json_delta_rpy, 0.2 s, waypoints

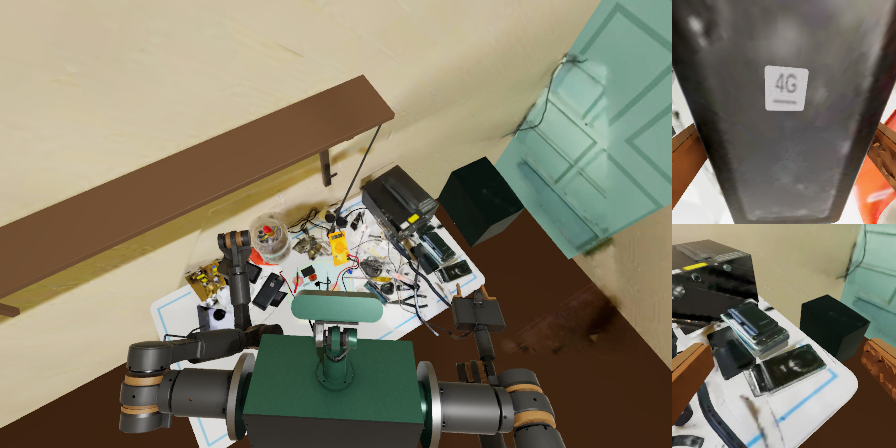R 353 -431 176, 94 -1 -35, -1 -100 0, 72. L 433 383 22, 1 1 -100, 93 -38 0, 67. Camera 11 -9 1367, 42 3 -91, 5 -100 -1

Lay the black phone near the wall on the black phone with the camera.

{"right": {"position": {"x": 0.1, "y": 0.6, "z": 0.0}, "rotation": {"roll": 0.0, "pitch": 0.0, "yaw": 0.1}}, "left": {"position": {"x": 0.0, "y": -0.2, "z": 0.2}, "rotation": {"roll": 0.2, "pitch": -0.1, "yaw": 0.4}, "grip": 0.77}}
